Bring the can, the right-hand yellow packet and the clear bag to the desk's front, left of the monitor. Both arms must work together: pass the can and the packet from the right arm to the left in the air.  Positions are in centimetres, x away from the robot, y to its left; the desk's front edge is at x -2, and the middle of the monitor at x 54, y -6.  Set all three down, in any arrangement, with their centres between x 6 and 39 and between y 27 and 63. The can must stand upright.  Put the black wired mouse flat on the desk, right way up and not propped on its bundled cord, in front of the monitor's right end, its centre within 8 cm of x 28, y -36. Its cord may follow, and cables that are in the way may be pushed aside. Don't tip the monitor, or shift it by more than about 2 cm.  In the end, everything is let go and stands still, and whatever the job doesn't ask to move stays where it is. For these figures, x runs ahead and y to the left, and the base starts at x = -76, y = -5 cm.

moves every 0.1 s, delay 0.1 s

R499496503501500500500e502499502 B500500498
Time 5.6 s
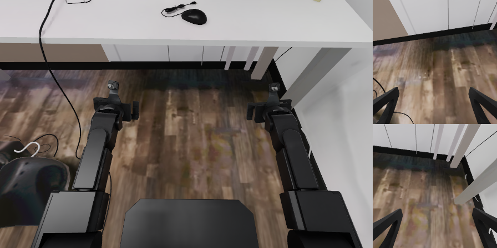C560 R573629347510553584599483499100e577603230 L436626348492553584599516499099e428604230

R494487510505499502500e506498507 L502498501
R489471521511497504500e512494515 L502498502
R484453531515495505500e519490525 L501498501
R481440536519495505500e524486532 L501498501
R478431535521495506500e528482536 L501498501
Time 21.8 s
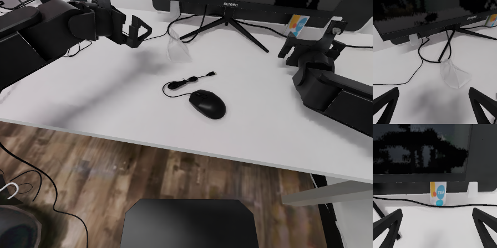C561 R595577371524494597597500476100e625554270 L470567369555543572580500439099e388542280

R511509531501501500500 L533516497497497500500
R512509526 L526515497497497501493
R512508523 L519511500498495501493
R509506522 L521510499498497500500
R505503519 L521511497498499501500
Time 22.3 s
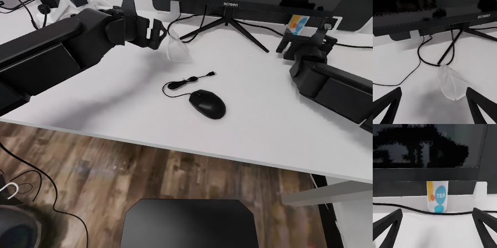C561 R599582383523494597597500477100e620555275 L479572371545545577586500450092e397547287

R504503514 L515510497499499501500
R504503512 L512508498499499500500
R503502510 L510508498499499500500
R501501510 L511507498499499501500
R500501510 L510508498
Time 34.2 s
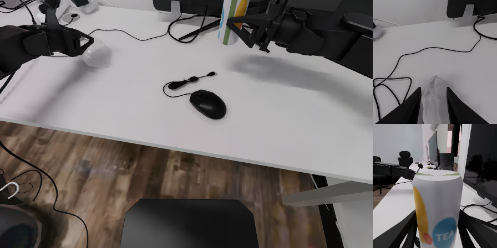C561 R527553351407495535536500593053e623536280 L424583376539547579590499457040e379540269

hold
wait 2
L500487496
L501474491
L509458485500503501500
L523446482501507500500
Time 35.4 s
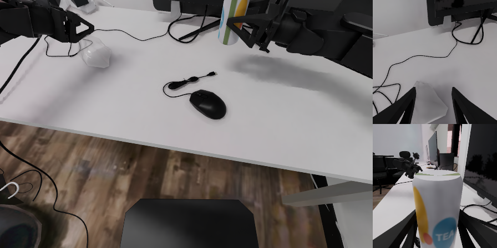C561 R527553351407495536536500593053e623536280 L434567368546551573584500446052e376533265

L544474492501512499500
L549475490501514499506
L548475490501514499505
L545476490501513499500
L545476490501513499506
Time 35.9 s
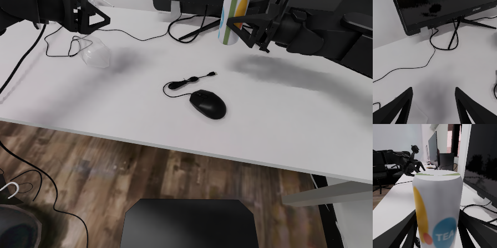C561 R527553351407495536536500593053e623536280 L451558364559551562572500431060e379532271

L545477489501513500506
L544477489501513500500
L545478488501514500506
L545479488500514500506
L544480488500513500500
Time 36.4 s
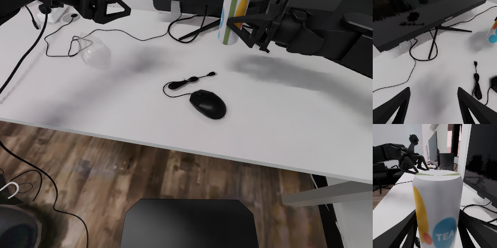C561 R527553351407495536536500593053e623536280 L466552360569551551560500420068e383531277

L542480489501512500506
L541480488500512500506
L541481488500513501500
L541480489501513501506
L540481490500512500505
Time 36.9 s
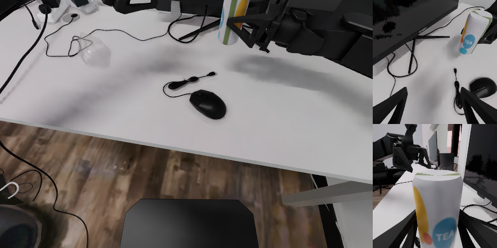C561 R527553351407495536536500593053e623536280 L484544355577552537543500410076e390530286

L536482492499511500500
L536483492500511501505
L538483493500511501505
L536484493500510501500
L537490495500508501500
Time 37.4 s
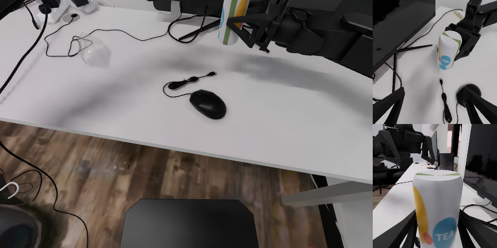C561 R527553351407495536536500593053e623536280 L501538351582553522526499403083e400527295

L538495496500507501500
L530498496500506501500
L530502498500505501505
L528505502500503501505
L524504501
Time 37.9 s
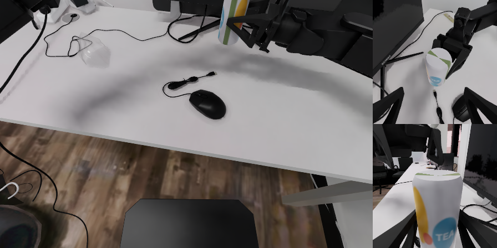C561 R527553351407495535536500593053e623536280 L515538350583553514517499402086e410527302

L521504499
L517505502
L520507501
L518505499
L514506499
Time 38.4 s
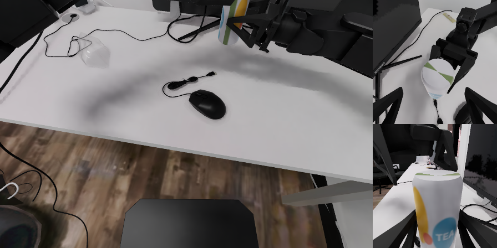C561 R527553351407495536536500593053e623536280 L523541350583554513516500401088e417528306

L511506499
L512506499
L512505498
L512504498
L511504498
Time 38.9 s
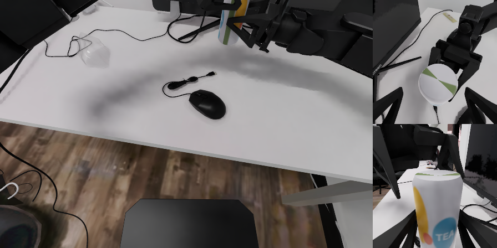C561 R527553351407495536536500593053e623536280 L526543351583554513516500401088e420529307

L510503498
L508502498
L506501498
L505500498500501499460
L505500497500501499460
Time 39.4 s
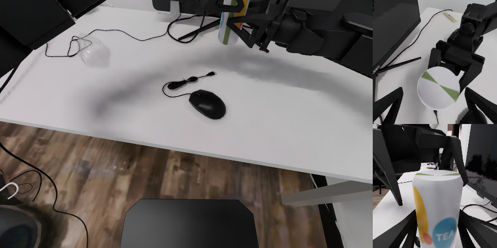C561 R527553351407495536536500593053e623536280 L528544351583553513516500401075e421529308

L504501497500501500460
R499500498 L502500499500500500460
R498500498 L501500500500500500460
R498500498 L501500499500500500460
R498500498 L501499499500500500460
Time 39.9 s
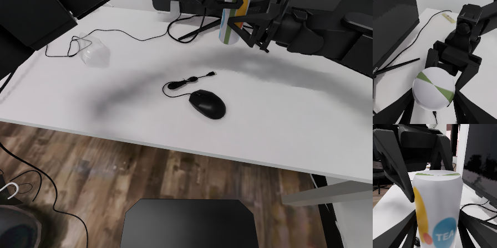C561 R528553352407495536536500593053e623536280 L529544351584553513515500401052e422530308

R498500498
R498500498
R498500498
R498500498
R498500498
R498500498
R498500498
R498500498
R498500498500499500538
R498500498500499500538
R499501499500499500529 L501499498
R500505501500500500508 L501496499
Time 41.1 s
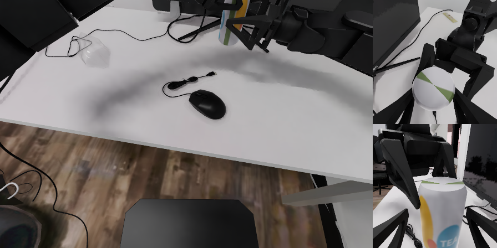C561 R527552351407494535535500594086e623536281 L529545351583554513516499401052e422530308

R501506502 L500497500
R500505501 L500496500
R501504502 L500497500
R515504497 L491497504
R528505493 L481497507
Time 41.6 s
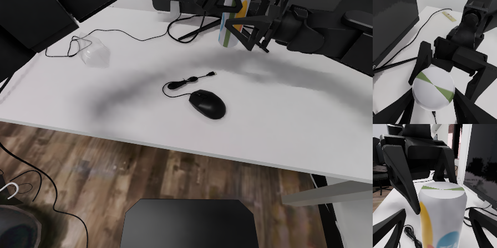C561 R527551351406493534534500594089e624536280 L529546350583554512515499401052e422530308

R541506492499504498500 L470497514
R546508492498507497500 L462496519500496500490
R540506488497505498500 L460495520500495500490
R535504487497506498500 L461494517500495499490
R536504489496509498500 L461493514500494499490
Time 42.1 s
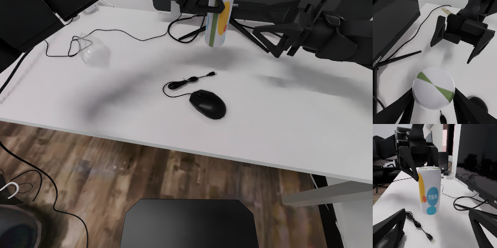C561 R544553348409497541541500591089e632533270 L519547353583555510513499401052e416529305

R536505488496510498500 L461493513500494499490
R535506490495512497500 L458495510501493499490
R532506491494513496500 L457496508500492499490
R523504490496509497500 L463497505500493499490
R523504491496509497500 L465497499500493499490
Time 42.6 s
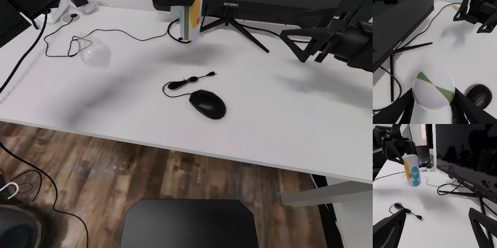C561 R561555346420505559560503580089e639528256 L502546358581555519523500403052e406528300

R525506493495512497500 L465498494500492499490
R522505491496509497500 L467498494500493499490
R524506490495510497500 L465497495501492499490
R526506494494513497500 L466497494501491498490
R520506491495509497500 L470496493501494498490
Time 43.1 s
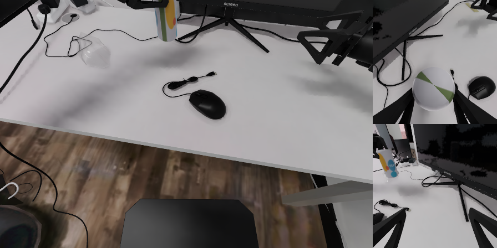C561 R574557345434513574575505566089e643524248 L488547358578555529536499407052e395529291

R522505491496509497500 L466497495501493499490
R525507493495512497500 L464497495501491499490
R522507491495510497500 L468496493501492499490
R523507491495510497500 L465496495501491499490
R525507493494512497500 L466497494501491499490
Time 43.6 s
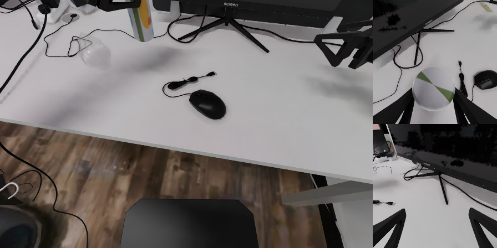C561 R587559344453522586588504547089e645520240 L472547357573555541549499413052e385528280

R521507492495510498500 L469497493501493499490
R523507492495510498500 L466497494501492499490
R525510492493512498500 L465497494501491499490
R521508492495510498500 L469496494501493499490
R523507492495510498500 L466496495501492499490
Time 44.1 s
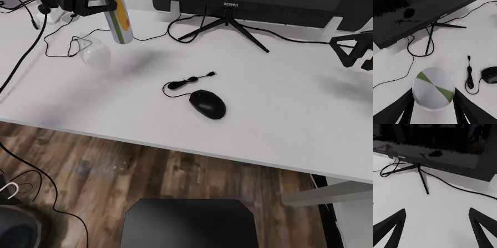C561 R599562343471531591596504529089e646518236 L458548356567555549560500420052e379527272

R526510492493513499500 L465497494501491498490
R522508493495510499500 L468496494501492499490
R522508492495510499500 L465497494501491500490
R527510493493513500500 L466496494501491499490
R522508493494510500500 L469496493501492499490
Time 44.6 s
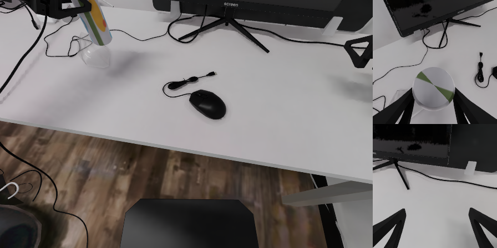C561 R612565342491539592600504507089e646516233 L444548355560555558570499429052e373525262

R524508494495510500500 L465496495501491499490
R529510494494513501500 L465497494501491499490
R525508495495511500500 L468496494501492500490
R529508496495512500500 L466498494501491500490
R536510496494515501500 L464499494501491499490
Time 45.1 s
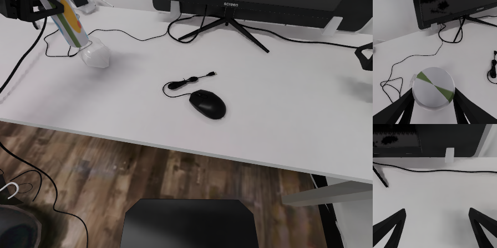C561 R622569339508548588599505488089e646516233 L429549354551555566579499439052e369522253

R529507497496512501500 L470499494501493499490
R529507498495512502496 L468503496501492500490
R532510497493515503500 L467508497501492500490
R526506500497511501500 L472507496500494500490
R525506500497511501500 L470513497500493500490
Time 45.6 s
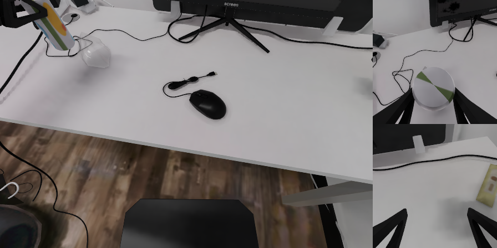C561 R637574337526557578593506465086e646517234 L418551352545554571585499447052e368520247

R530510498494515503500 L470518498501494500490
R524506500496511502500 L474517497499495501490
R525504501497511501500 L474520497498495501490
R532506499495515502500 L478522498500496501490
R525505501497511502500 L480516498500496501490
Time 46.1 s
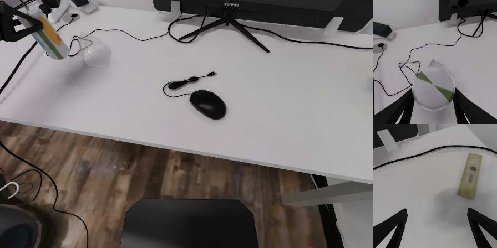C561 R649579335538565566584505446086e646518236 L411558352542553574587499451052e367520245

R526504501497511502500 L480519497499496501490
R530506498495514503500 L482520497
R526504501497512501500 L482518497499497501490
R521502502498509501495 L484516497499498501490
R520503500497509502495 L486514498
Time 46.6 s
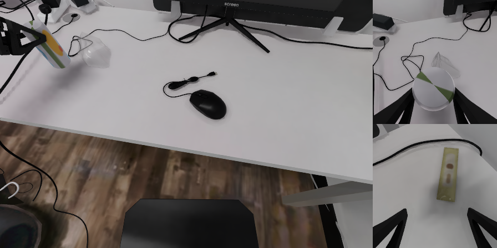C561 R660583334547571552572503431085e645520241 L408566352541553574588499452052e367521245

R522502500498509501500 L486514499
R518502500498508500500 L488513499
R513502499498506500500 L490510499
R510501501499504501500 L491509498
R510502500499504501500 L491509499
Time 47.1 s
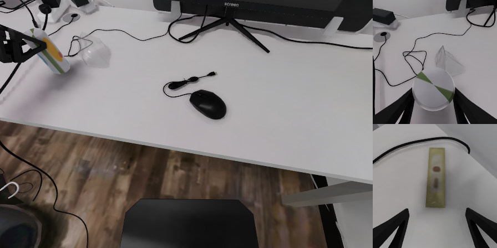C561 R667585333551574543563502423080e644522245 L405570352540553575588500453052e367522245

R511502499499505500500 L492511499
R510502499499504500500 L492511499
R509502500499503500500 L494511499
R508501499499503500500 L495508500
R505500499 L495505500
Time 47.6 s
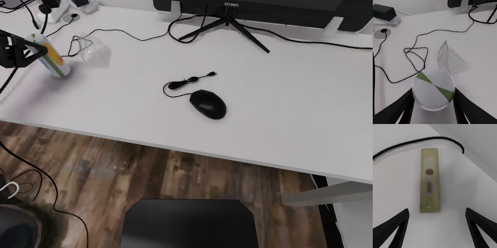C561 R671586333552576539559501419080e643522246 L403574352540554575588500453052e367522245

R502499500 L496503500
L496503499
L496503499
L496503499
L496502500
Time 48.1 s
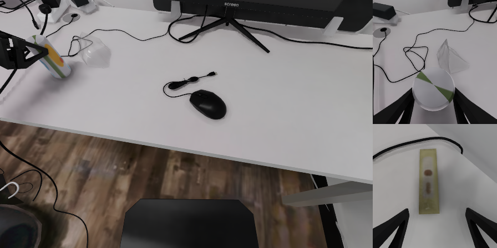C561 R671586333553576538558501418080e643522247 L403574352540553575588499453052e367523246

L497501500
L498501500
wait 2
R503507508500499500492
R506514515500499500492
R506513511
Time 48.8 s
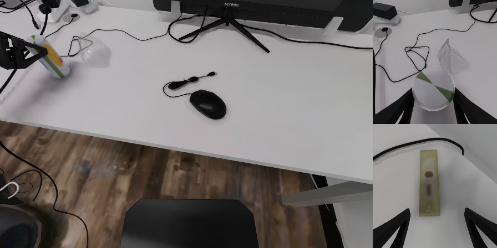C561 R672587335552576539559502419074e643523248 L402574352539553575589500454052e367523246

R506513508499500499494
R508512507499499499494
R509514507
R504511505
R502511501
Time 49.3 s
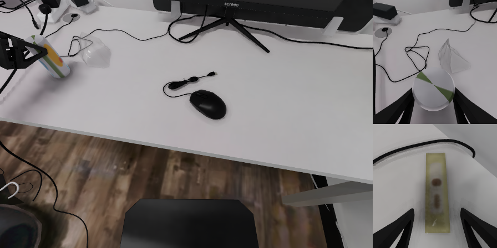C561 R675591341552576540559502420065e641526254 L402574352539553575589500454052e367523246

R503511499
R502514498
R500512498
R499511498
R500510498
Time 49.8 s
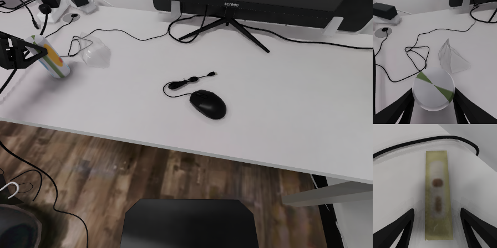C561 R676595342553575540559501420065e640528256 L402574352539553575589500454052e367523246

R499512498
R499510497
R499507498
R499504498
R499504498
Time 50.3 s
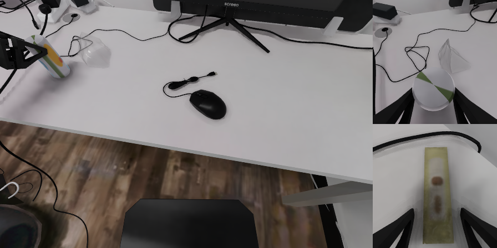C561 R676597341553575539560500420065e640529256 L402574352539553575589500454052e367523246

R498504499
R498504498
R499503499
R499502500
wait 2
R499504500
R499507500
R499507499
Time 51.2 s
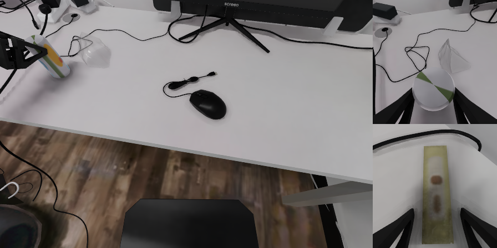C561 R676598341552575539559501420066e640529256 L402574352539553575589500454052e367523246

R499507498
R499506498
R499506498
R499506499
R499506499
R499506498
R499506499
R499506499499500500495 L500500500500499500535
R499506498499500500495 L500500500499500500535
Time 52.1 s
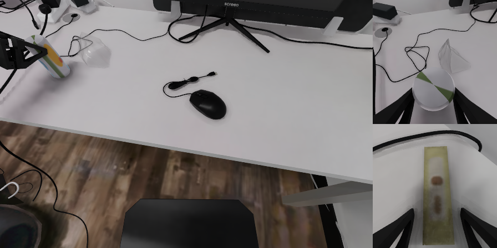C561 R676598341553575540559501419065e640529256 L402574352539553575589500454054e367523246

R498506499499499500493 L502500499499501500531
R498506499499499501493 L501500500500500500511
R498506499499499500493 L500500500
R499505498499500500493
R498506498498500500493
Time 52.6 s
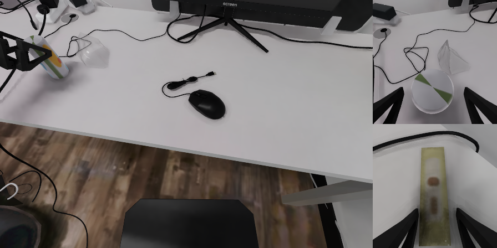C561 R676598342553575540559502419052e640529256 L402574352539553575589500454085e367523246

R498506499499499500493
R498505500499499500493
R497505499499499500493
R497505500499499500493
R496505500499499501493
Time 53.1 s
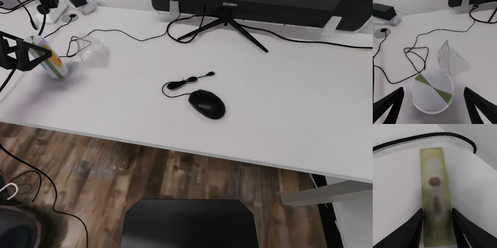C561 R677598341554575540559501419041e640529256 L402574352539553575589500454085e367523246

R496505500499499501495
R496505500499499501495
R496505500499499501506
R496505500
R496505500
R496505500
R496505500
R496505500
R496505500
R496505500
R492492498499498500490 L499491498
R489479496 L498481496
R477467496500492500490 L499466495
